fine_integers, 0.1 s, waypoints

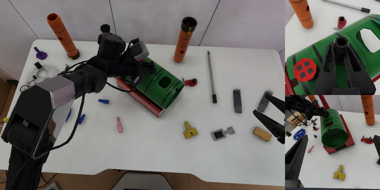R 316 -301 280, 71 70 -9, 61 -67 -41, 97. L 483 -9 177, 33 -82 -47, -93 -37 -1, 15. Camera 146 11 729, 39 1 -92, 4 -100 0
31626,-30051,27967,-18569,-3332,-14141,9701,48305,-938,17663,18847,-12898,11435,1491

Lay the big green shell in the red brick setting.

31629,-30046,28017,-18572,-3321,-14131,9714,48370,-863,16976,18968,-12920,11332,0
